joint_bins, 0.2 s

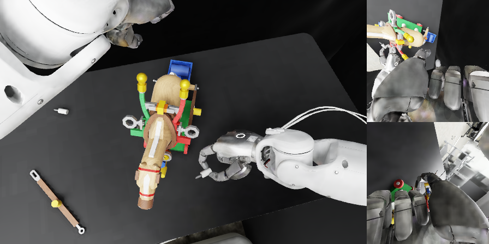R joints 66 -55 -1 108 -83 7 -10, 335 -45 99, -33 51 -80, -94 -28 20, 12, tips -37 -90 190, -35 -108 191, -18 -80 94, 2 -81 88, 23 -81 82. L joints 130 -28 -27 84 -103 16 9, 572 40 386, 41 12 -90, 63 -75 19, 32, tips -41 80 195, -40 120 196, -17 77 97, 3 78 91, 24 78 85. Camera 265 36 727, 33 -7 -94, -21 -98 0

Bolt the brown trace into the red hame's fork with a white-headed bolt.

130 123 141 136 167 127 89 0 128 128 128 128 128 128 128 128 128 128 128 128 128 128 128 128 128 128 128 128 128 128 88 128 128 128 128 128 128 128 128 128 128 128 128 128 128 128
